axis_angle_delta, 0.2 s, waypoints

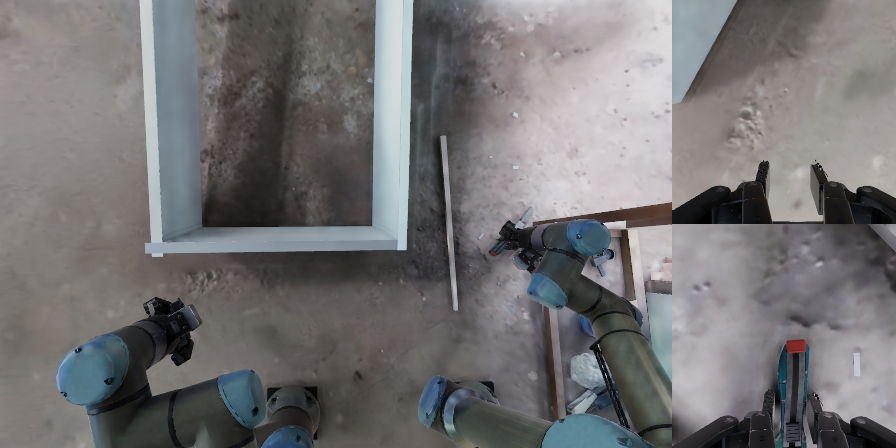R 467 -372 17, 0 0 -100, 71 70 0, 29. L 291 470 220, -1 0 -100, -86 -50 0, 37. Camera 444 188 993, 8 -6 -100, 0 -100 6

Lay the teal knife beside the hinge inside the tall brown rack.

right position: -0.6 1.5 1.3; rotation: 0.17 0.24 -0.96 0.2; gripper: 0.0
left position: 0.0 0.0 0.0; gripper: 3.6
